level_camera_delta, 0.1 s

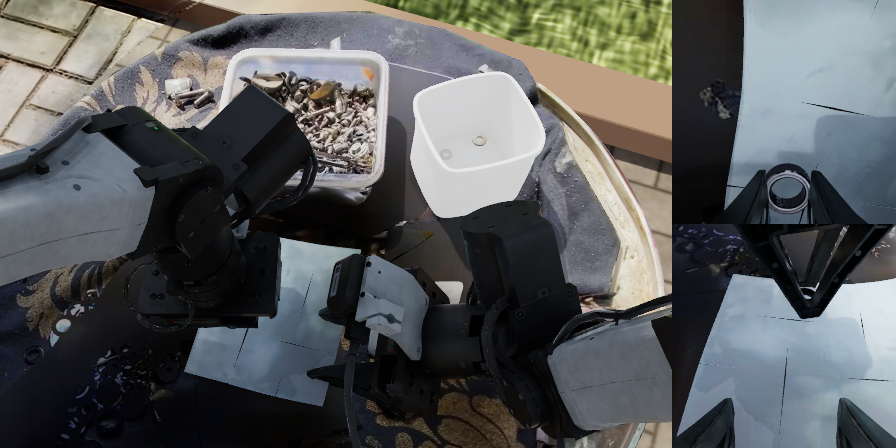R -14 684 290, -87 46 17, 17 -5 98, 50. L -97 678 320, 7 99 11, 100 -7 -4, 21. Camera 699, -1 86 51, 100 1 0

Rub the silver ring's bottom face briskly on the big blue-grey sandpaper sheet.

R509495505505507493499 L503475503506501495495
